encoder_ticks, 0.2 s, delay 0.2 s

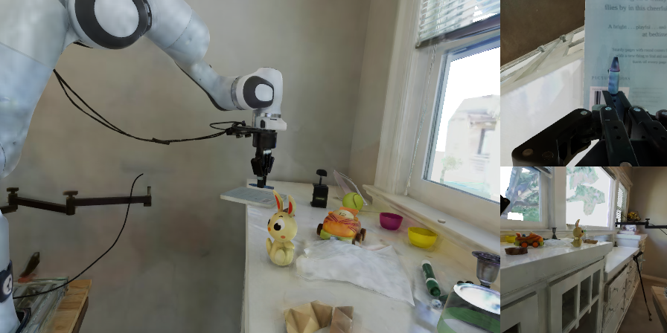R joints 5 22 21 -93 -10 115 73, 615 265 68, 2 0 -100, 67 74 1, 9. Camera 308 -579 248, 30 94 -14, 95 -29 8
2110,2296,2290,985,1936,3358,2876,9

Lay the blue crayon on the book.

2114,2350,2290,1015,1928,3366,2867,0
